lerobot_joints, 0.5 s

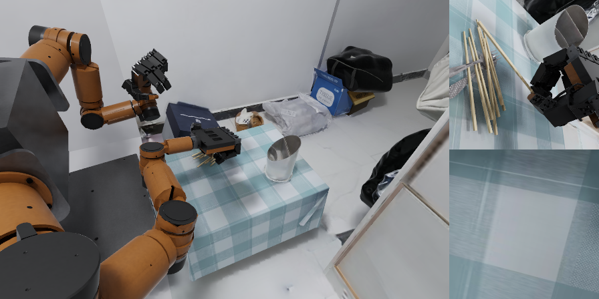R joints 157 -106 3 53 -11 -85 -87, 490 -18 70, -12 6 -99, -86 50 14, 9, tips -96 -83 139, -80 -92 137, -54 -103 134, -37 -90 43, -19 -109 35. L joints -82 -100 -108 108 -142 -78 -60, 340 167 306, 29 -82 -50, 58 -27 77, 31, tips -96 79 144, -91 108 146, -67 125 146, -37 91 43, -19 109 35. Camera 223 -673 794, 30 65 -70, 91 -42 0
{"right_j1.pos": 156.5, "right_j2.pos": -105.8, "right_j3.pos": 2.7, "right_j4.pos": 53.0, "right_j5.pos": -10.7, "right_j6.pos": -84.8, "right_j7.pos": -87.3, "right_grip.pos": 6, "right_thumb_x.pos": -96.3, "right_thumb_y.pos": -83.3, "right_thumb_z.pos": 139.0, "right_index_x.pos": -80.5, "right_index_y.pos": -91.5, "right_index_z.pos": 137.1, "right_middle_x.pos": -53.7, "right_middle_y.pos": -103.3, "right_middle_z.pos": 134.2, "right_ring_x.pos": -36.8, "right_ring_y.pos": -90.2, "right_ring_z.pos": 43.3, "right_little_x.pos": -18.9, "right_little_y.pos": -109.0, "right_little_z.pos": 35.0, "left_j1.pos": -81.6, "left_j2.pos": -100.3, "left_j3.pos": -108.4, "left_j4.pos": 107.6, "left_j5.pos": -141.8, "left_j6.pos": -78.1, "left_j7.pos": -60.1, "left_grip.pos": 21, "left_thumb_x.pos": -96.0, "left_thumb_y.pos": 79.2, "left_thumb_z.pos": 143.9, "left_index_x.pos": -90.8, "left_index_y.pos": 107.9, "left_index_z.pos": 146.0, "left_middle_x.pos": -66.6, "left_middle_y.pos": 125.1, "left_middle_z.pos": 145.7, "left_ring_x.pos": -36.7, "left_ring_y.pos": 90.5, "left_ring_z.pos": 42.8, "left_little_x.pos": -18.7, "left_little_y.pos": 109.3, "left_little_z.pos": 35.0}

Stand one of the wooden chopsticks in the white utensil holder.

{"right_j1.pos": 158.1, "right_j2.pos": -105.7, "right_j3.pos": 4.3, "right_j4.pos": 54.8, "right_j5.pos": -10.0, "right_j6.pos": -86.2, "right_j7.pos": -89.4, "right_grip.pos": 6, "right_thumb_x.pos": -96.5, "right_thumb_y.pos": -83.6, "right_thumb_z.pos": 138.7, "right_index_x.pos": -81.0, "right_index_y.pos": -92.3, "right_index_z.pos": 137.4, "right_middle_x.pos": -53.9, "right_middle_y.pos": -103.6, "right_middle_z.pos": 134.3, "right_ring_x.pos": -37.0, "right_ring_y.pos": -90.4, "right_ring_z.pos": 43.2, "right_little_x.pos": -19.1, "right_little_y.pos": -109.2, "right_little_z.pos": 34.7, "left_j1.pos": -81.6, "left_j2.pos": -100.3, "left_j3.pos": -108.4, "left_j4.pos": 107.6, "left_j5.pos": -141.8, "left_j6.pos": -78.1, "left_j7.pos": -60.1, "left_grip.pos": 20, "left_thumb_x.pos": -95.4, "left_thumb_y.pos": 79.1, "left_thumb_z.pos": 143.9, "left_index_x.pos": -90.7, "left_index_y.pos": 107.7, "left_index_z.pos": 145.7, "left_middle_x.pos": -66.7, "left_middle_y.pos": 125.2, "left_middle_z.pos": 145.6, "left_ring_x.pos": -37.1, "left_ring_y.pos": 90.8, "left_ring_z.pos": 42.1, "left_little_x.pos": -18.8, "left_little_y.pos": 109.4, "left_little_z.pos": 34.8}
